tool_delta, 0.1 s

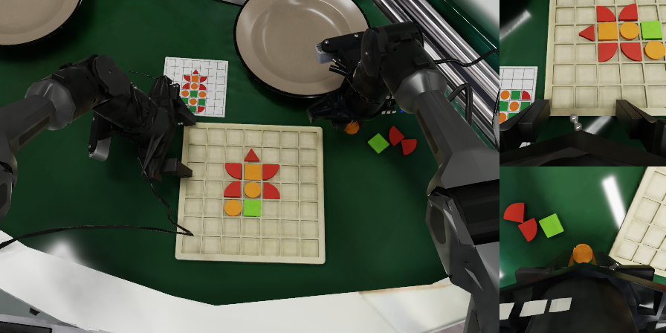R 202 824 402, 0 100 1, -96 0 -29, 24. L -56 844 363, 49 87 2, -3 3 -100, 76. Camera 865, 5 93 36, 100 -5 0

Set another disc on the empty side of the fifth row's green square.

R501501495500500502488 L494514511495498498501
